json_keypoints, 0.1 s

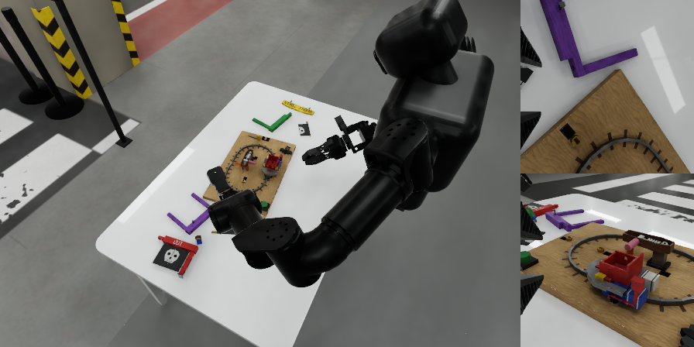R 308 -65 143, 72 51 -48, -34 -34 -87, 29. L 474 270 129, 47 -33 -82, -52 -85 5, 37. Camera 49 745 1082, 31 -55 -78, -87 -50 0
{"right": {"points": [222.3, -126.5, 200.3, 316.6, -56.9, 164.4, 299.6, -73.8, 121.1]}, "left": {"points": [417.9, 309.8, 227.8, 459.3, 246.0, 130.7, 488.7, 294.2, 128.1]}}

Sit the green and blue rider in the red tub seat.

{"right": {"points": [222.4, -126.7, 200.3, 316.7, -57.1, 164.5, 299.7, -74.1, 121.0]}, "left": {"points": [419.3, 351.7, 219.1, 459.4, 284.2, 124.1, 491.7, 330.2, 121.7]}}
